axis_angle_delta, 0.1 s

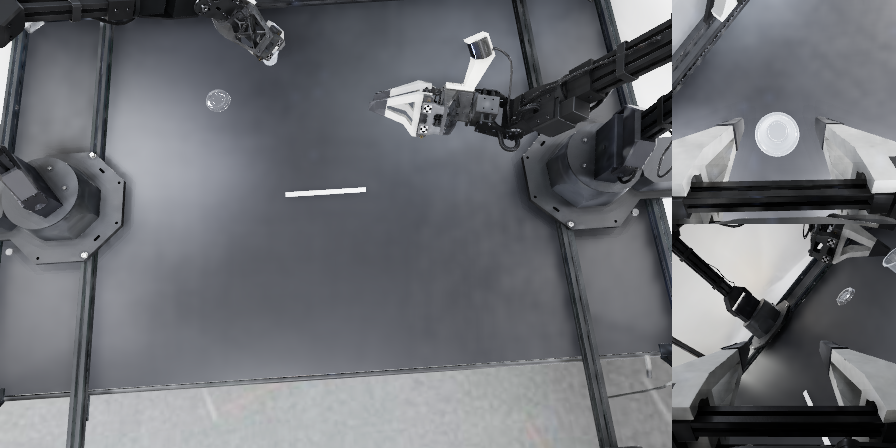R 85 -98 158, 24 97 -5, 64 -20 -74, 59. L 295 86 77, 32 -40 -86, -79 -62 0, 60. Camera -282 -7 817, 27 -1 -96, -6 -100 -1

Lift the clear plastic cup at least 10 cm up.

right position: -0.3 -0.1 -0.1; rotation: -0.25 -0.66 0.71 0.6; gripper: 6.1
left position: -0.2 0.6 -3.7; rotation: 0.78 0.63 -0.02 1.3; gripper: 6.0
